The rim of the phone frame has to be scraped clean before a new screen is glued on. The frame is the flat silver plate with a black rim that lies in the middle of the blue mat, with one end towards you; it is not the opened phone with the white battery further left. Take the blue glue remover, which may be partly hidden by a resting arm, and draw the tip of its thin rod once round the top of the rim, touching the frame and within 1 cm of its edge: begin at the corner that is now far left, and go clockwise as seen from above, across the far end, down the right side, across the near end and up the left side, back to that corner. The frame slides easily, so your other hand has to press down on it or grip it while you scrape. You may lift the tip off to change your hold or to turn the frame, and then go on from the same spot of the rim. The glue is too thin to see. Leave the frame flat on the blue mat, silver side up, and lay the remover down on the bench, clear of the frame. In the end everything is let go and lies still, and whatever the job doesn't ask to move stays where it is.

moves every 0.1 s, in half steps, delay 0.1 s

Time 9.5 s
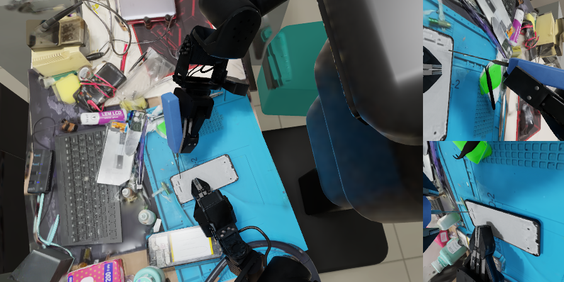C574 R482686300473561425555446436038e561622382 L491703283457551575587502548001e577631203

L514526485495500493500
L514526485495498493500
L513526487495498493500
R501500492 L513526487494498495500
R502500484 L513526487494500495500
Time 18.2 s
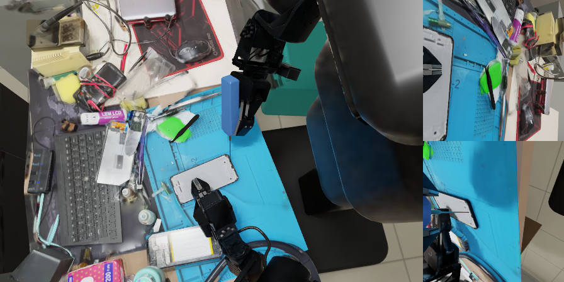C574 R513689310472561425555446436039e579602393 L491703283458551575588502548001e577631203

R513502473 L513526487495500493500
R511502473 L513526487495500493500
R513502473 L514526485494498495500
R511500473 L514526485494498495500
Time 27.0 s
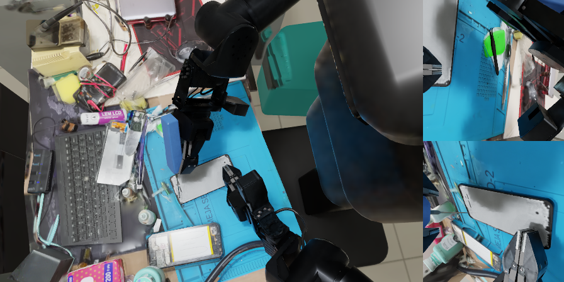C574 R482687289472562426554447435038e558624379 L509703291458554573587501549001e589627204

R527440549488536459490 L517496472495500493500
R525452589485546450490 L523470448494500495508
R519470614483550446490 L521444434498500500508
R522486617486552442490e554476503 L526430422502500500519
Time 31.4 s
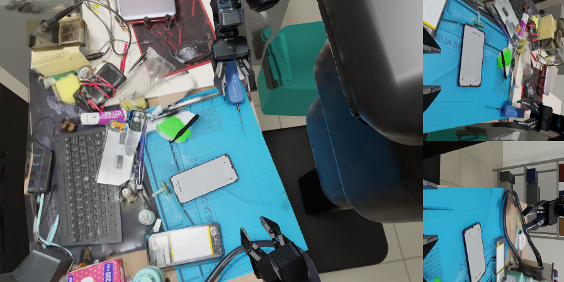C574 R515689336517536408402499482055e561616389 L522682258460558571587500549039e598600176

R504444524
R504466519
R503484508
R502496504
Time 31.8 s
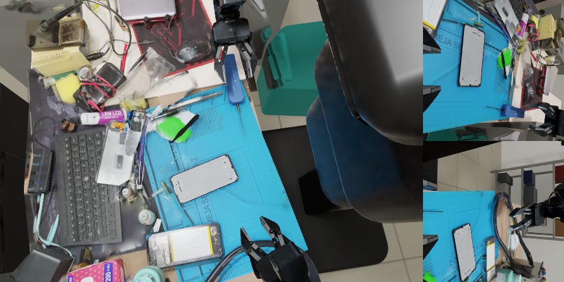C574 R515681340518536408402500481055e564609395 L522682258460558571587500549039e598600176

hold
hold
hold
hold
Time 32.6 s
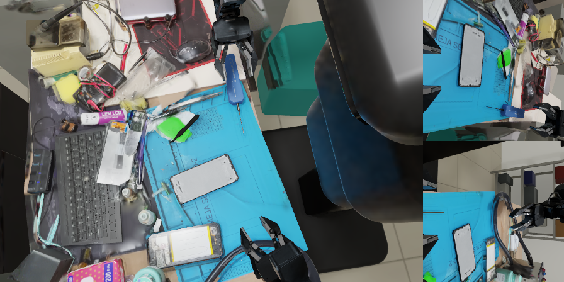C574 R516681340518536409402500481055e565609396 L522682258460558571587500549039e598600176

hold
hold
hold
hold
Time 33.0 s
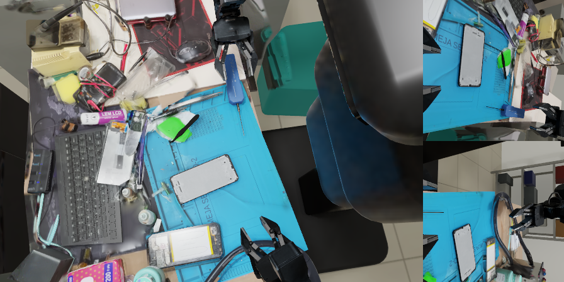C574 R516681340518536409402500481055e565609396 L522682258460558571587500549039e598600176

done
